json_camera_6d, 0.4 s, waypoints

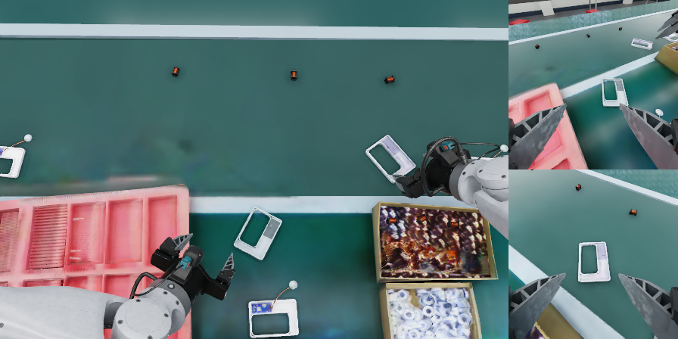R 326 -7 964, -30 -17 94, 84 -51 18, 82. L -84 150 872, 31 -38 87, 90 42 -14, 83. Camera 966, 0 -34 -94
{"right": {"position": [0.326, -0.007, 0.964], "rotation": [-0.448, -0.842, -0.300, 0.841, -0.511, 0.180], "gripper": 0.082}, "left": {"position": [-0.084, 0.150, 0.872], "rotation": [0.310, -0.826, -0.470, 0.899, 0.416, -0.137], "gripper": 0.083}}

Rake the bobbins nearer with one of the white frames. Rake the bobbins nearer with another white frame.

{"right": {"position": [0.324, -0.006, 0.969], "rotation": [-0.453, -0.841, -0.296, 0.838, -0.515, 0.181], "gripper": 0.082}, "left": {"position": [-0.018, 0.158, 0.911], "rotation": [0.321, -0.823, -0.468, 0.887, 0.435, -0.157], "gripper": 0.083}}
